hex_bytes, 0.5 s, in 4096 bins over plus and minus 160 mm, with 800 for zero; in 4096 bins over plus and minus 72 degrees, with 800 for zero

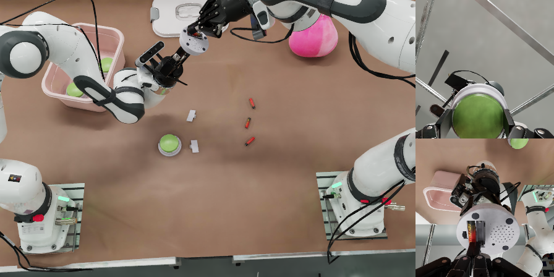R -47 736 629, -81 58 -5, 5 -2 -100, 0. L -58 784 614, 50 -87 3, -48 -31 -82, 66. Camera 1195, -1 92 39, 100 1 0

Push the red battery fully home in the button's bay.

806800807800800800FFF7FC8028067FD8037FFAFA
